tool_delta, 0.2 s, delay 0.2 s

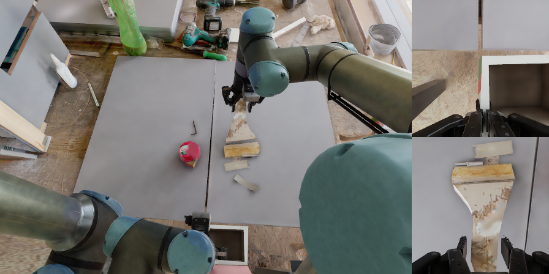R 107 658 448, -1 100 -6, -100 -2 -4, 49. L -16 737 20, 6 100 4, 100 -6 -6, 5. Camera 765, -1 89 46, 100 2 0

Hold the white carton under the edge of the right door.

R558503503501498489460 L515544559500500500495
